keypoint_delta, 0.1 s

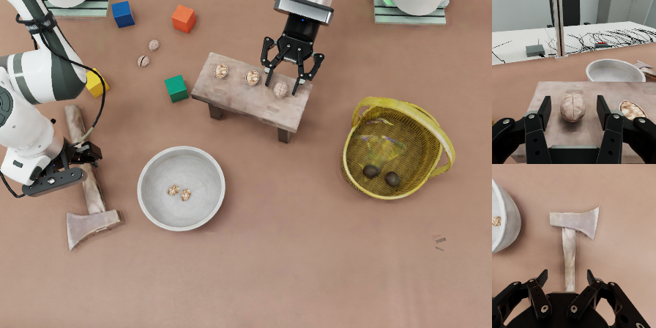R -416 946 294, 0 100 0, -95 0 -32, 88. L 73 816 448, -34 29 -90, -94 0 35, 60. Camera 1033, -1 95 31, 100 1 0

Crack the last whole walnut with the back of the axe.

R500506500495499498504499501 L500500499513500496490500505
